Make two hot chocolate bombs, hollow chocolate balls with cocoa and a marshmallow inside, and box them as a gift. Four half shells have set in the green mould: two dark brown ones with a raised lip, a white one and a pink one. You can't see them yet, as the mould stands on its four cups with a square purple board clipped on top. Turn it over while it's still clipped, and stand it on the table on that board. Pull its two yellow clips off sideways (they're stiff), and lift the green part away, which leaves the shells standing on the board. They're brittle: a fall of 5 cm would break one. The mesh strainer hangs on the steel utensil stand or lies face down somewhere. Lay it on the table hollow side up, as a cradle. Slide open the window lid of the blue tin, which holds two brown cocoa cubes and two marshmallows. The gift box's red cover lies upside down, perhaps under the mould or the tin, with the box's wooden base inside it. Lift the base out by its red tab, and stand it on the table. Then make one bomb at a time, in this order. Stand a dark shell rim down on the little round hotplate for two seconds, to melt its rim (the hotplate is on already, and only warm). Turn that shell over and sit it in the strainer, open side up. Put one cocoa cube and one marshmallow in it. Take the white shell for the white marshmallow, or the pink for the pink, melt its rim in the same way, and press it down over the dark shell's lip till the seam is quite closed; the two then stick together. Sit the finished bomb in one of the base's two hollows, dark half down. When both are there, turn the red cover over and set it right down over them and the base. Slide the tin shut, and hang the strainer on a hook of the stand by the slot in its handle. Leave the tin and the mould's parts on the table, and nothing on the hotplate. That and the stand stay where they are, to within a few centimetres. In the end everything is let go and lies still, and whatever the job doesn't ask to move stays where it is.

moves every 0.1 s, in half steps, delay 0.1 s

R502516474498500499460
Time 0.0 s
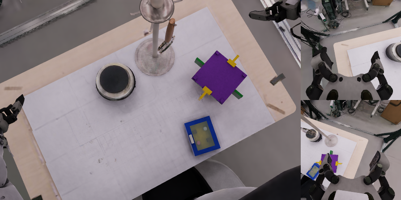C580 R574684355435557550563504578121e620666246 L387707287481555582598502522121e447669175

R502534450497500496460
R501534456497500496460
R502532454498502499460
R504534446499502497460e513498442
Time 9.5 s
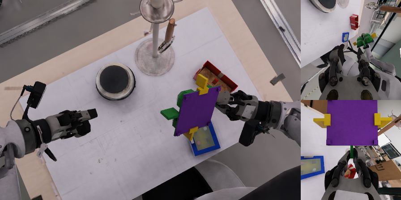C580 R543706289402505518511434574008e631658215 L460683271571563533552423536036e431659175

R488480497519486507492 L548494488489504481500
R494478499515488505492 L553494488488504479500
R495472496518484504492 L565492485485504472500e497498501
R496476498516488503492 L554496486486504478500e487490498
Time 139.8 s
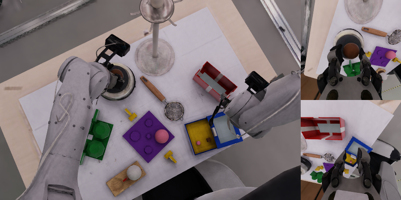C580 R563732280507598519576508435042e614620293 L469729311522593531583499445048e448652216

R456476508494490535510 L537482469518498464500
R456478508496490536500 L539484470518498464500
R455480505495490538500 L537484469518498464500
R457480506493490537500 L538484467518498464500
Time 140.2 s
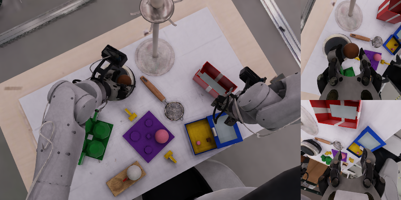C580 R552728280478596514577526442061e624616287 L476726305544579543582485445048e442659202

R458480508494490535500 L538484467516498463500
R456482512496492536500e528504476 L538486467516498463500
R457482510494490535500e520508481 L537486469518496464500
R458484508493490537500 L537486469518496464500
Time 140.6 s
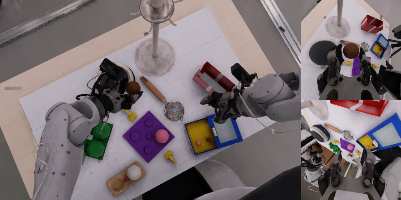C580 R542724281451587507572544446061e630615283 L484722299562558553577471443048e442663191

R456482508495490538500 L538486467515498465500
R457484506494490535500 L535486468515496465500
R455484505494488535500 L533486469516496463500
R454482507496488536500 L535488468515498465500
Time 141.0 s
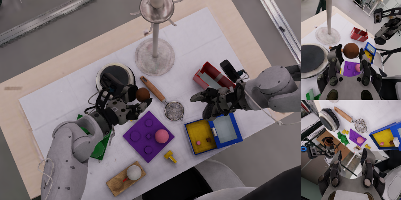C580 R533719282429570498561561449061e630617283 L492718293573532560568459439048e445667184

R455482505494488535500 L536484471515498465500
R456480503494488535500 L536480473516496463500
R456478503496488536500 L536480473515496465500e511504501
R475490501497492519500 L521492484508498479500e491496509
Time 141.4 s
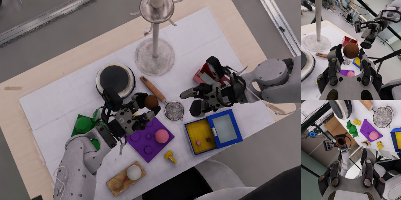C580 R523714284413547489546574451061e624621286 L499714287576504564557451435048e450669181

R476488499497492519500 L520490481509502482500
R466470501493488532500 L521470484516498472500
R470462501495488533500e481534502 L526464484516498468500
R479458501496490531500e491528496 L518458486513498469500e491492527
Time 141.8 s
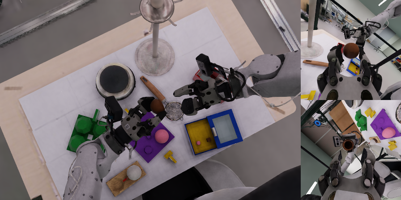C580 R518709284406529481535580452061e619625288 L503709283574483565549448430048e451669182

R491474500496496518500 L510478494507502486500
R497498501 L506500496
L498502499
hold
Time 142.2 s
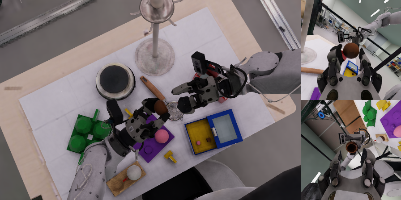C580 R516705284404518478527583451061e619628288 L505705282572473563543446428048e450668186

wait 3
R485500490
R472500484
R471496477
R477498482
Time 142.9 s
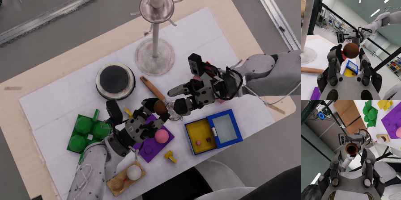C580 R513705283404519478527583451061e617629288 L505705282572473563543446428048e450668185

R486498489
R487498489
R487500489
R487500489
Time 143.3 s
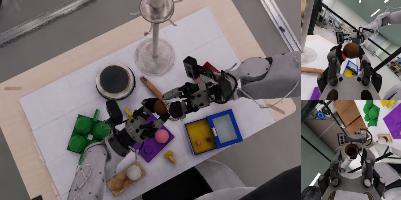C580 R509705280404519478527583451061e615630289 L505705282572473563543446428048e450668185

R487498491
R487498491
R488498492
R495500493502498501495
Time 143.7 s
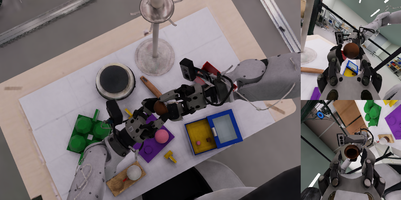C580 R507705279404519478527583451061e614631289 L505705282572473563543446428048e450668185

R499500497502498501495
R501500498502500501490
R500500500500500500490
R501500498500498500490
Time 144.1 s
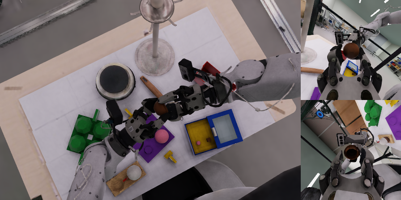C580 R506705279404518478527583452052e614631290 L505705282572473563543446428048e450668185

R501498498500498500490
R500498500500500500490
R500498500500500500495
R501500498500500500495
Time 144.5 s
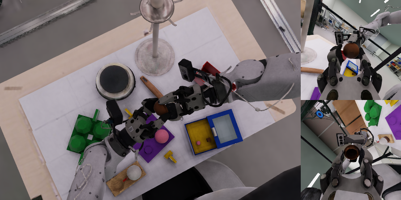C580 R506705279404519477528583451047e614631290 L505705282572473563543446428048e450668185

R501500498500500500495
R500498500500500500505
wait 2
L502500501500500500514
L502500501500500500512
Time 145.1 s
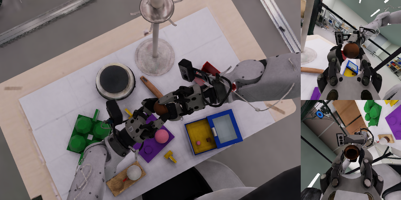C580 R506705279404519478528583451047e614631290 L505705282572473563543446428049e450668185

L500500500500500500508
hold
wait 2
L477504484
L451510467499500502500
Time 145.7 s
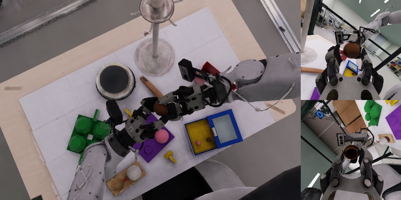C580 R506705279404519478528583451047e614631290 L505705282572473563543446427059e449668185

L457514470
L470512474489500517500
L475512474482500527500
R506518501511498487500 L469516467481500531500e421454452
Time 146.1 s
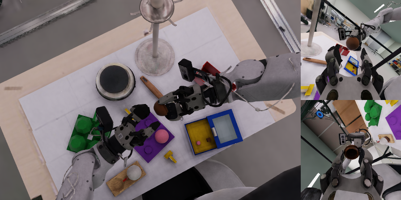C580 R506705279404519478528583451047e614630290 L497708277574483565548447431059e441665179

R510534503519496474500 L474520467480500532500e426450464
R513534506522496468500 L480522464480504532500
R512532508523496471500 L481522466480502532500
R513530506523496471500 L482524469480500532500
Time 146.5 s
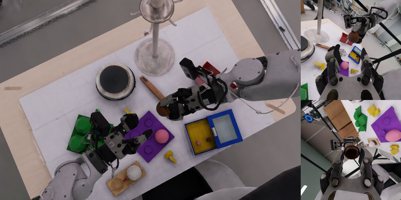C580 R509712279410539479544582463047e614627291 L491712270574511566562450439059e428656170

R511532505524496469500 L482522469482500531500
R511530505523494471500 L482524469482500531500
R510532503521494470500e494498504 L482526469480500532500
R510534503522496468500e491502505 L485524468480500532500
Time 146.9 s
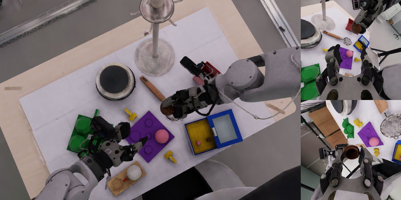C580 R512720281423562485564574478047e613623292 L486718264567538563574458447059e421649165

R507530504523496471500 L486524469481502531500
R508530502522494473500 L486526469481502531500
R506532501523494471500 L483526472480500532500
R509534500522494468500 L485526471480500532500
